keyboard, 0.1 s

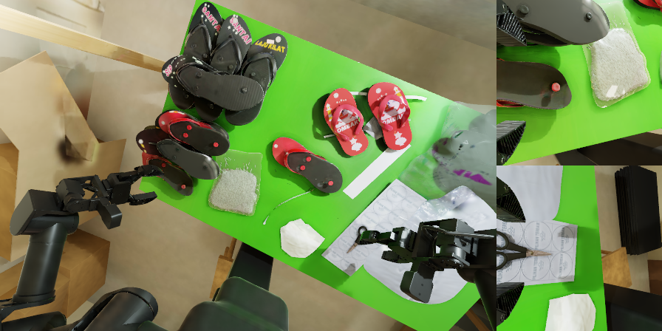R 248 693 -411, -35 74 -57, -86 -1 52, 72. L -442 681 -247, 50 86 -12, -44 13 -89, 88. Camera 781, -19 95 -24, 98 20 0

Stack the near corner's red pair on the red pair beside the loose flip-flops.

L> a1 x1
